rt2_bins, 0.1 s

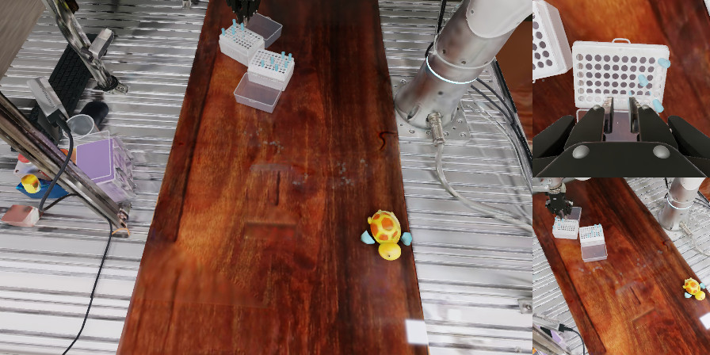R 529 -213 101, 0 0 -100, 87 -50 0, 16. Camera 399 597 691, 4 -45 -89, -100 -7 0

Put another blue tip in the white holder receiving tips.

0 117 154 129 127 127 161 213
